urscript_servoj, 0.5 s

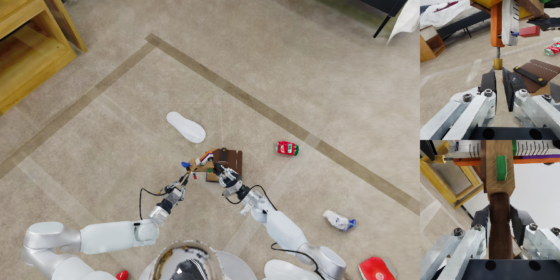R joints -41 47 -29 77 -29 37 40, 510 -73 360, 63 72 29, 25 -53 81, 24. L joints 8 -38 79 -109 -32 -14 -49, 474 45 332, 85 -51 -15, -52 -77 -36, 10. Camera 80 -30 1531, 43 -2 -90, -1 -100 2
servoj([-0.7095, 0.8187, -0.5057, 1.3423, -0.5061, 0.6454, 0.6981]) # right
rq_move(192) # right
servoj([0.1432, -0.6560, 1.3841, -1.9082, -0.5527, -0.2369, -0.8610]) # left
rq_move(228) # left

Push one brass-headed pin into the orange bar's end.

rq_move(255) # right
servoj([0.1369, -0.6567, 1.3806, -1.9209, -0.5596, -0.2241, -0.8615]) # left
rq_move(255) # left
